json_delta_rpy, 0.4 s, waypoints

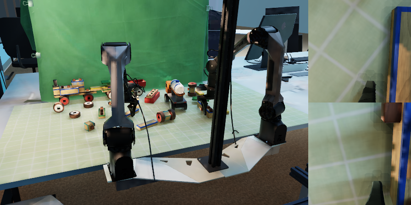R 256 -195 30, -1 0 -100, -15 -99 1, 58. L 398 177 23, 15 -21 -97, -81 -58 0, 58. Camera -689 424 499, 88 -31 -36, -33 -94 0

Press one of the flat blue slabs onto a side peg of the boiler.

{"right": {"position": {"x": -1.1, "y": -0.2, "z": -2.0}, "rotation": {"roll": 0.3, "pitch": -0.6, "yaw": 0.0}}, "left": {"position": {"x": -1.5, "y": -2.4, "z": -4.1}, "rotation": {"roll": -0.3, "pitch": 0.1, "yaw": -0.1}, "grip": 0.57}}
